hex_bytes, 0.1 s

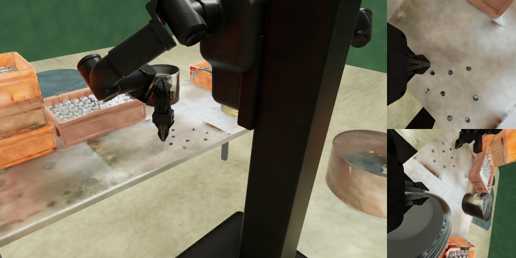R 210 515 1310, -67 71 21, 30 0 95, 7. L -124 630 1051, -4 100 1, 99 4 -15, 0. Camera 669, 0 49 87, 100 0 0

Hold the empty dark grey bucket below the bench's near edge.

8587FD7A7800800800FFF7FD7FC801800800800FFF
